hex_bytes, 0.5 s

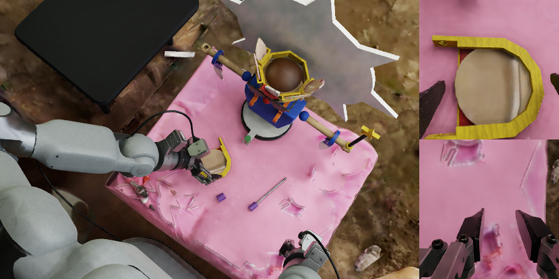R 232 1191 26, 18 94 27, 84 0 -55, 35. L 14 1261 267, 61 79 9, 41 -21 -89, 100. Camera 1275, 0 97 26, 100 0 0

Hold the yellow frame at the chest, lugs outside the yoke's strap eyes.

84A4FA87A7817EE96BA517E37F48158CD7E7896005
